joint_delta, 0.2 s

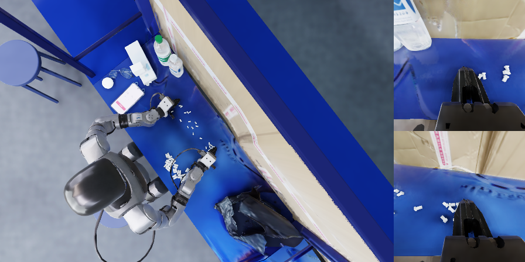R joints -14 -24 22 2 30 15 -10, 345 -122 8, 88 22 -42, 24 -97 0, 0. L joints -12 37 -26 -5 -44 13 34, 339 170 8, 90 5 -43, 5 -100 0, 0. Camera 294 -46 1003, 3 4 -100, 81 -59 0

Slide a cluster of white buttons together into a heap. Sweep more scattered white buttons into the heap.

R498543516490469518481500 L498507502495487517497500
